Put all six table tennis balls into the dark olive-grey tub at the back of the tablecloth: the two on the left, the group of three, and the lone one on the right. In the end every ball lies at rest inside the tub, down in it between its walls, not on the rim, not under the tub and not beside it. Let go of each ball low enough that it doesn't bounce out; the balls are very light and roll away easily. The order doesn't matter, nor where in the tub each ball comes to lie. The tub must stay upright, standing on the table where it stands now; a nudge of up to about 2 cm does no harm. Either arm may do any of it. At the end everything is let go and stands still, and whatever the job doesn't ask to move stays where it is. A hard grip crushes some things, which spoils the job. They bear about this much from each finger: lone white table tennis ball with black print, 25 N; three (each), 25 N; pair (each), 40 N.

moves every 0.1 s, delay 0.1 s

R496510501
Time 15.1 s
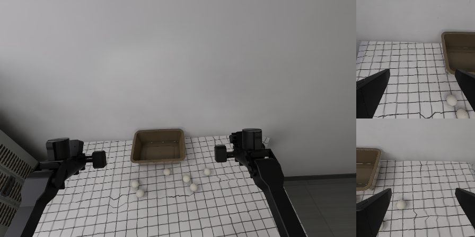C545 R555649353494566575600500507086 L406649347495566575600500507087

R493520503499499500500
R486537505495495499500
R483548506492493498500
R479557507489490498488
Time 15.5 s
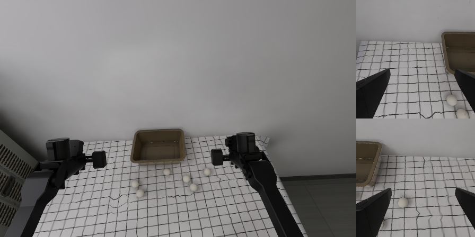C545 R552659354492569572599500511086 L406649347495566575600500507086

R478560507487488498488
R478560508487487498486
R480559508488488498491
R483551507492492499493
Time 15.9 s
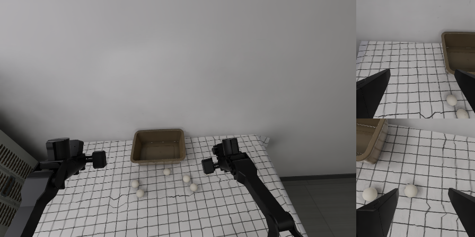C545 R543683356484580557596501527062 L406649347495566575600500507086

R487543506495495499500
R492530505498498500500
R496520504
R499510502
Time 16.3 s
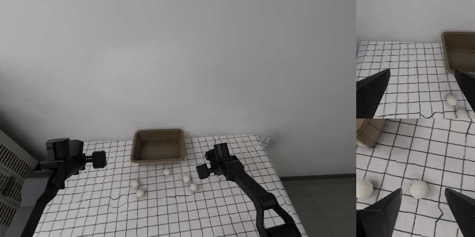C545 R538699358481584551594502533058 L406649347495566575600500507086

R499504501
hold
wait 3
R499508502
R498515503
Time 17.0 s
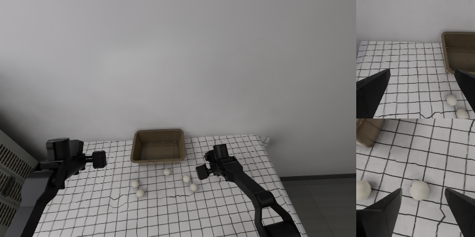C545 R538701359481584551594502533058 L406649347495566575600500507086

R497524503
R497528504500499499500
R497526505500499499495
R497523504500500500495
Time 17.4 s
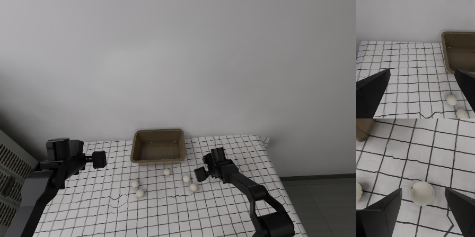C545 R537710360481584551594502534058 L406649347495566575600500507086

R498516503500500500495
R499512502500500500495
R500506501500500500495
R500503500500500500495
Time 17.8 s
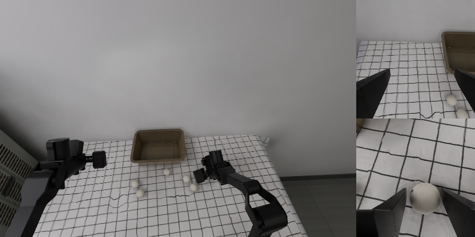C545 R536716361480584551594501534045 L406649347495566575600500507086

R500500500500500500495
R500501499500500500495
R500501499500500500495
R500501500500500499495
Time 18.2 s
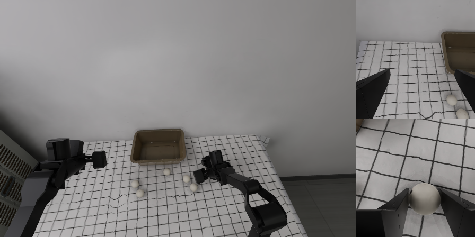C545 R536716361480584551594501534038 L406649347495566575600500507086

R500500500500500500495
R501500500500500500495
R500500499500500500495
R500500500500500500508
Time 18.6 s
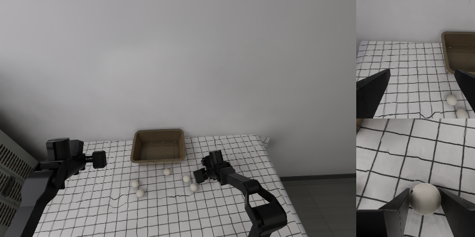C545 R536716361481584551594501534037 L406649347495566575600500507086

hold
hold
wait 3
R500489500
R499479500
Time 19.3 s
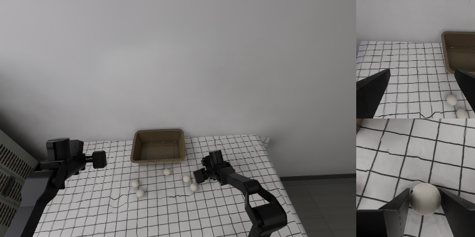C545 R536716361481584551594501534037 L406649347495566575600500507086

R493460505
R487447510502500501500
R475444518504499503500
R467450524505499505500
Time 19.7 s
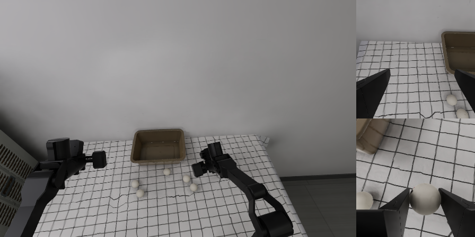C545 R532700364480583552594502534037 L406649347495566575600500507086

R457462530506498506500
R452471533506498506500
R449482536507498507500
R447488537508498507500
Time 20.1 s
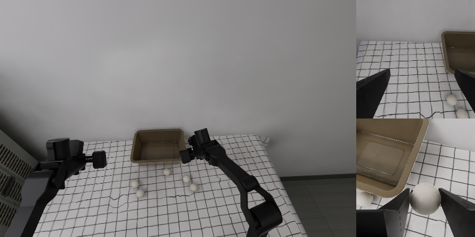C545 R517687374473578556593506537037 L406649347495566575600500507086

R447494538508498507500
R446497538507498507500
R447502538507498507500
R446505537506498506500
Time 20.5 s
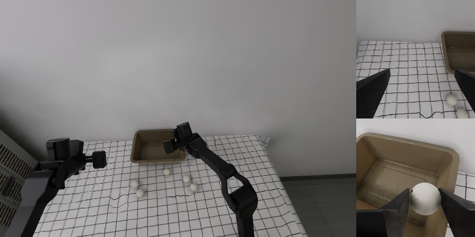C545 R495685388464569563591511540037 L406649347495566575600500507086

R448513536505498505500
R449519535504499504500
R458529529
R467534524
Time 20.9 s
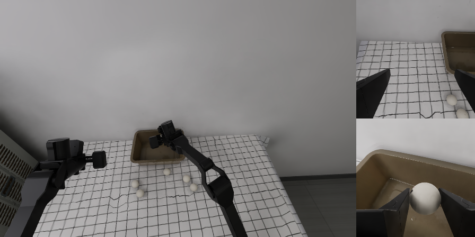C545 R471693404458562567589515543037 L406649347495566575600500507086

R480535515
R488532509
R495524504
R498517502
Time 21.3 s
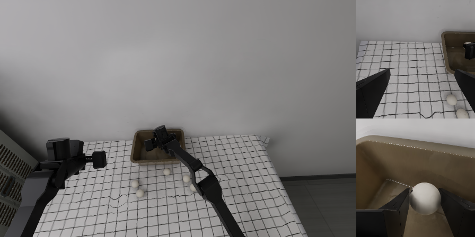C545 R464706408458562566589515543037 L406649347495566575600500507086

R500508501500500500516
R500502501500500500516
R500498501500500500508
hold
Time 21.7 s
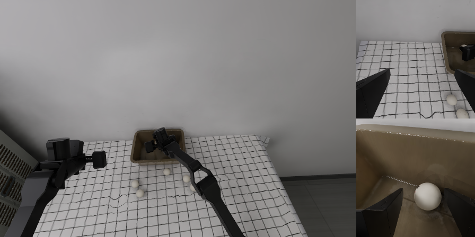C545 R464710409458562566589514543055 L406649347495566575600500507086

hold
hold
hold
hold
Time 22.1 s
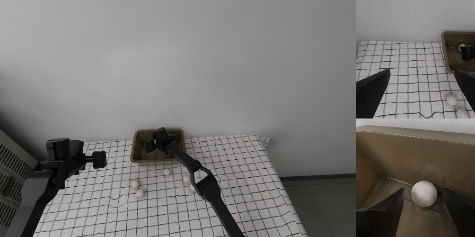C545 R464710409458562566589515543051 L406649347495566575600500507086

hold
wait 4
R502491496
R505481493
R510466483
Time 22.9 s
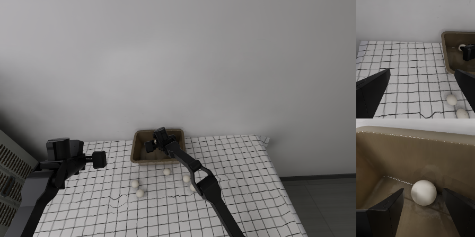C545 R464708408458562566589514543051 L406649347495566575600500507086

R515455476
R522454466
R526458460499500499500
R531473454496499496500
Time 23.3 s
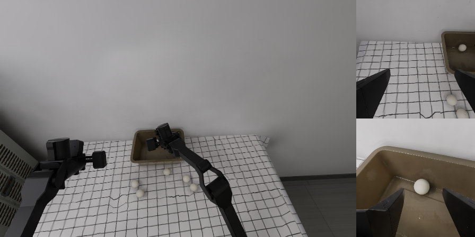C545 R471691398458562566589514543051 L406649347495566575600500507086

R535481451495499494500
R537495448494498493500
R537504447493498492500
R537514448492498492506
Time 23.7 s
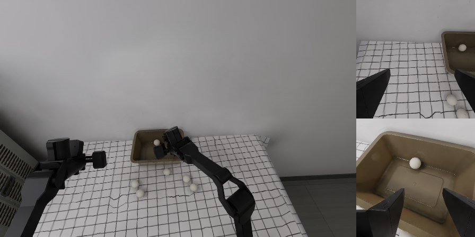C545 R485683379462570561590510543051 L406649347495566575600500507086

R537517449493498492506
R537521450493498492506
R536522451493498493500
R535524452494499494500
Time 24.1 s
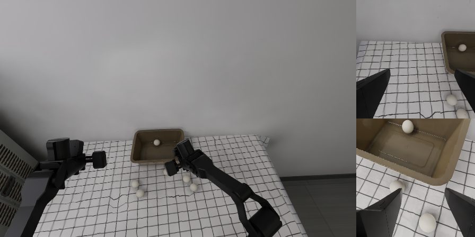C545 R499688361468578554589505545057 L406649347495566575600500507086

R534525453495499494500
R529525460497499496500
R524524468
R515520481
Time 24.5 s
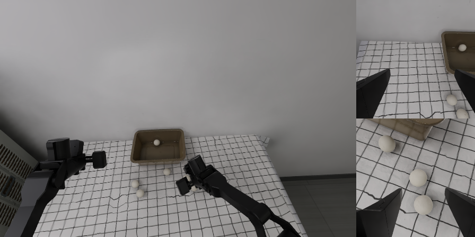C545 R513698343474584548589501547058 L406649347495566575600500507086

R508516489
R503507496
R501503498
hold
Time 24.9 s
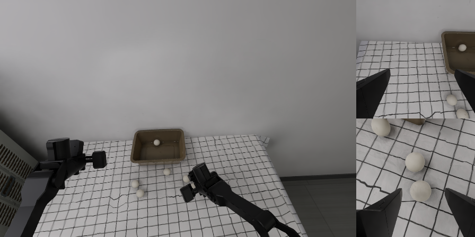C545 R518704338474584548589501546058 L406649347495566575600500507086

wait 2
R499509502
R498519504499500499500
R497526504499500499495
R497525505499500500495
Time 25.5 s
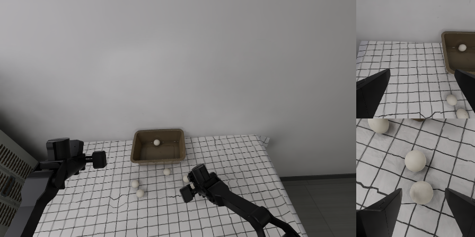C545 R517708338474584548589501546057 L406649347495566575600500507086

R498521504499500500495
R499514503500500500495
R499507501500500500495
R499503500500500500495
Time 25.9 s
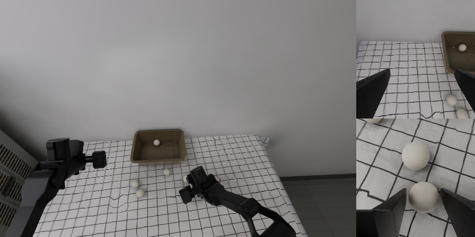C545 R516715340474584548589501546045 L406649347495566575600500507086

R499500500500500500495
R500500500500500500495
R500500500500500500495
R500500500500500500495
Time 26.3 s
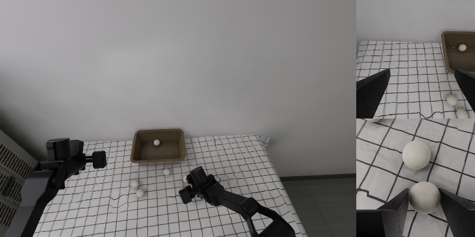C545 R516716340474584547589501547039 L406649347495566575600500507086

R500500500500500500495
R500500500500500500495
R500500500500500500495
R500500500500500500508
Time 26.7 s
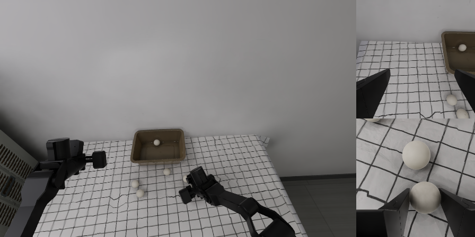C545 R516716340474584547589501547037 L406649347495566575600500507086

hold
hold
hold
R500489501
R499477501
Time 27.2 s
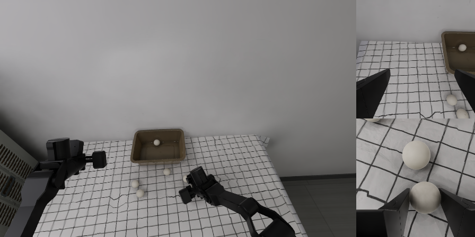C545 R516715340474584547589501547037 L406649347495566575600500507086

R494457507500500501500
R490444512500501502500
R480442525501503504500
R473448534501505506500
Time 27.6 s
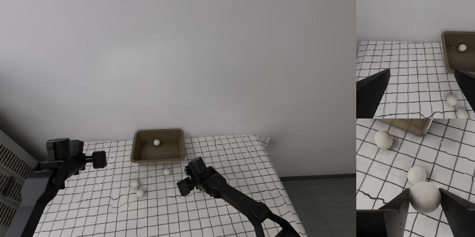C545 R513698344473584548589502545037 L406649347495566575600500507086

R466462544502506508500
R462473548502506508500
R459485552501506508500
R457491554501506509500
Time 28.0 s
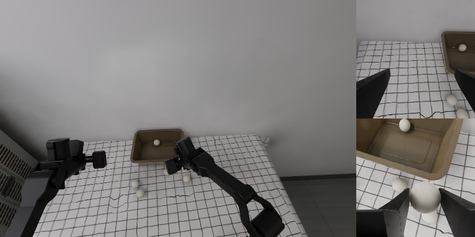C545 R498684361469580552592511538037 L406649347495566575600500507086

R458500555501506508500
R458504554502505508500
R458513552502504507500
R460519551501504506500
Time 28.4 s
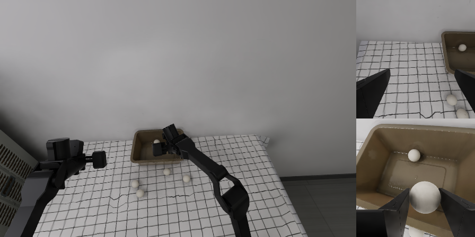C545 R480686383465575556593520531037 L406649347495566575600500507086

R466531543500503503500
R473540535
R483542522
R490539512
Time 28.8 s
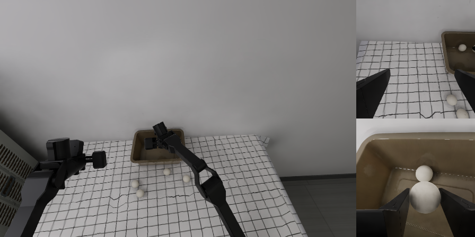C545 R467700398465574557593524527037 L406649347495566575600500507086

R496527505
R498520501
R500510501500500500516
R500503501500500500516
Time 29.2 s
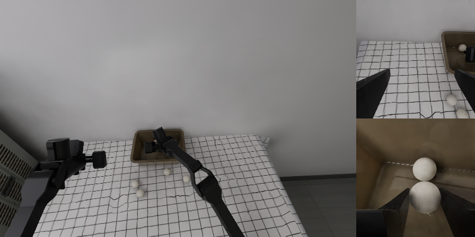C545 R466710400465574557593524528040 L406649347495566575600500507086

R499500500500499500508
hold
hold
hold
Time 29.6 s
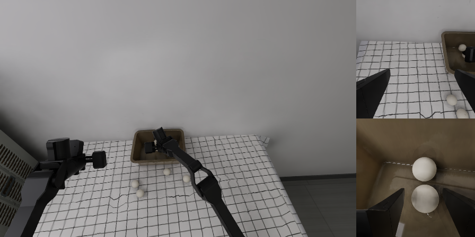C545 R466711400464574557593524528051 L406649347495566575600500507086

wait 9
R502489498
R502476497
R510462487
R517452478
R529461463500499497500
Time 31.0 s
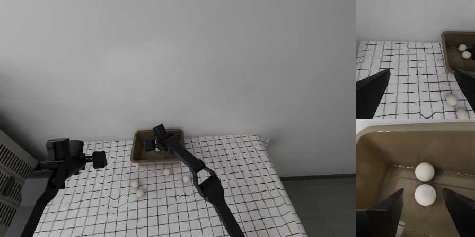C545 R468700397464574557593524528051 L406649347495566575600500507086

R536469453500496495500
R541483447499494492500
R542491447498493491500
R542498446498492490506
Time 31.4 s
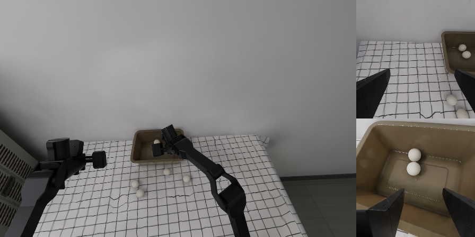C545 R483688379467577554593517533051 L406649347495566575600500507086

R543502445498492489506
R541512447499492490506
R540521449499493491500
R530532463499495493500
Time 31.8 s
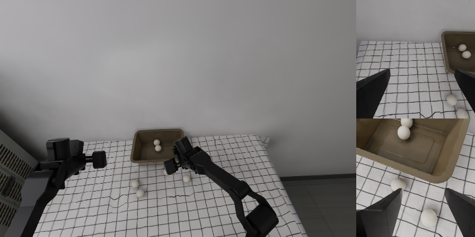C545 R499688360471582549590507543057 L406649347495566575600500507086

R520537474499497495500
R510532487
R504523495
R501511500
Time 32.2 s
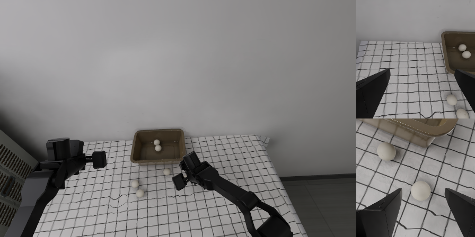C545 R509701349474584547588501547058 L406649347495566575600500507086

R501505500
R500500500
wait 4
R499511502
R497521504
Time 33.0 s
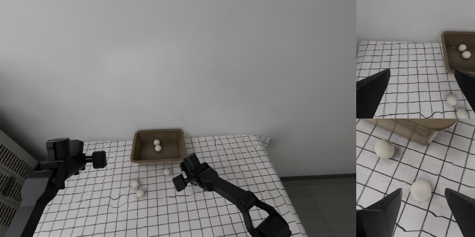C545 R509704349474584547588501548058 L406649347495566575600500507086

R497526505500500501495
R497527504500500501495
R498521504500501500495
R498515503500500500495
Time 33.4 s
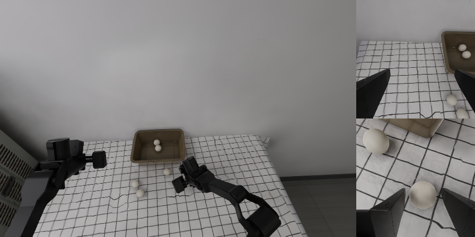C545 R508712351473584548588501547049 L406649347495566575600500507086

R499507501500500500495
R500503500500500500495
R500501500500500500495
R500501500500500500495
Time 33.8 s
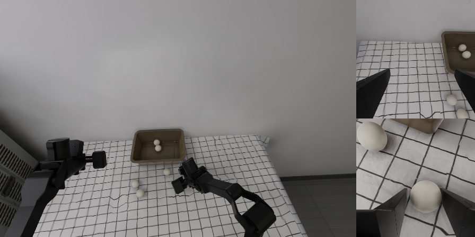C545 R507716351473584548588501547041 L406649347495566575600500507086

R500500500500500500495
R500500499500500500495
R500500500500500500495
R500501499500500500495
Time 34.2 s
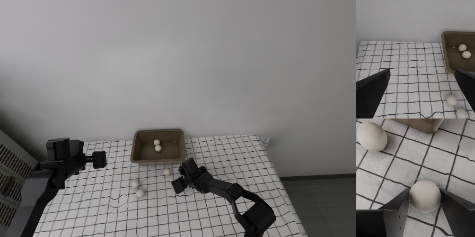C545 R507716351473584548588501547037 L406649347495566575600500507086

R500500501500500500495
R500500500500500500508
hold
hold
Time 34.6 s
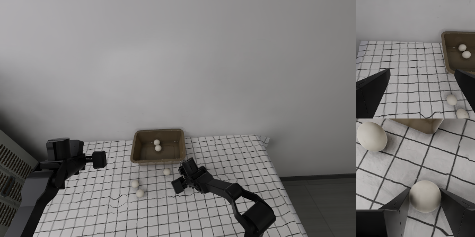C545 R507716351473584548588501547037 L406649347495566575600500507086

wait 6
R499490500
R499479500
R497460506501501501500
R495447510502503502500
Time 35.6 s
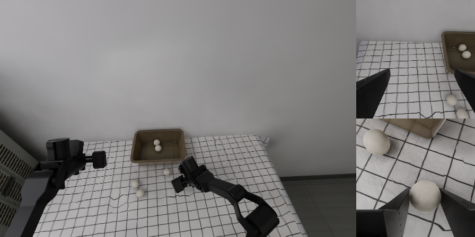C545 R507711351474584547588501547037 L406649347495566575600500507086

R489441519505506504500
R485443526507509505500
R479454538508512506500
R475464546508513506500
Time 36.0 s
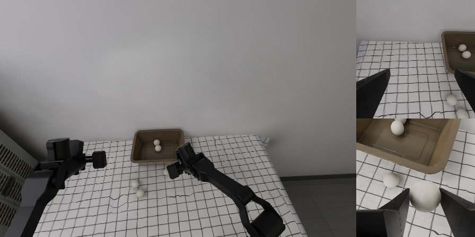C545 R501689360474579556592503539037 L406649347495566575600500507086

R471480551509513507500
R469489554509513507500
R468499556509512507500
R468503556509512507500
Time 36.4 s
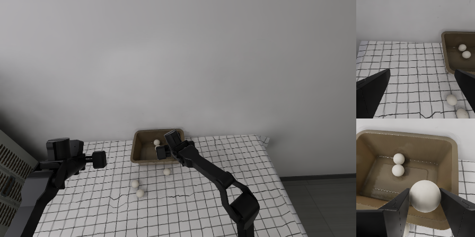C545 R489683380479569569597507523037 L406649347495566575600500507086

R469513554507510506500
R471519553506509504500
R475528543503504502500
R481534534
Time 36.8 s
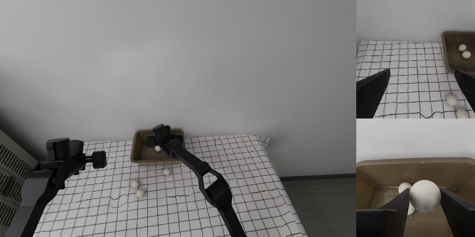C545 R476690401484561577599513511037 L406649347495566575600500507086

R488535521
R493533512
R497524505
R498516502
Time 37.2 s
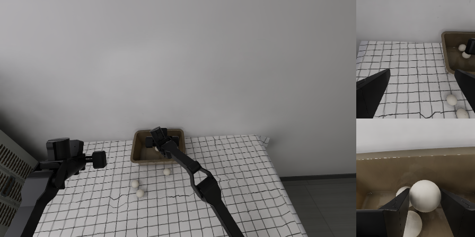C545 R472704408484562577599513510037 L406649347495566575600500507086

R499507501501501500516
R500502501501501500516
R500499500500500500508
hold
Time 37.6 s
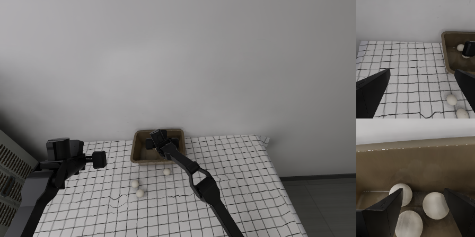C545 R471707409484561578599513510053 L406649347495566575600500507086

hold
hold
hold
hold
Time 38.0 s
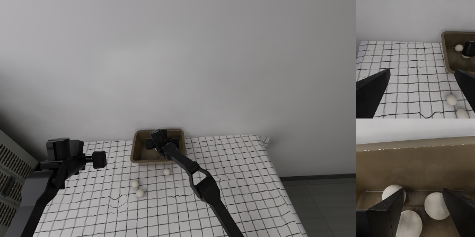C545 R471707409484561577599513510051 L406649347495566575600500507086

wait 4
R501489500
R502476499
R511455493 L508510499
R518443488 L515520499498499500500
R531445479 L528538498492496499500
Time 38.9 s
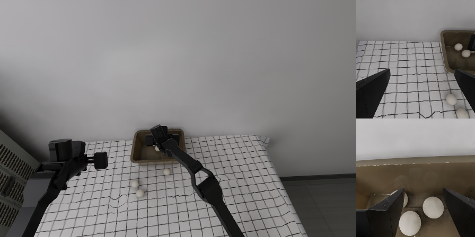C545 R474695407484562577599513510051 L408651347495566575600500506086

R540452473 L536548497487493498500
R548465467499501498500 L541557496482490498489
R552471464499501496500 L541558495480489498489
R555478462499501496510 L541558495481489498484
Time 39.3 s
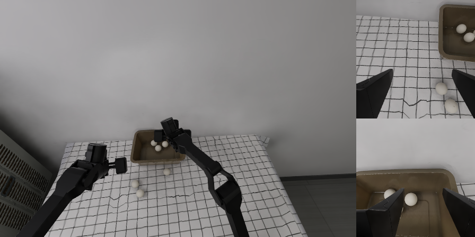C545 R491676397486562577599512509051 L423670346489579560599501517075

R556483462499500496510 L540558496482489497491
R557488461498501496514 L533553497487492498492
R558491460498501496507 L527547498491494499500
R558492460499501496514 L517535498495498500500
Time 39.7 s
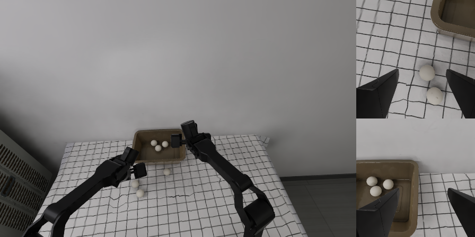C545 R514668382490564576599507508068 L437693344485590540596503529060

R558493460499500495508 L508525500
R557492460499500496511 L502512500
R556493460499500497505 L501504500
R551494465499501498505
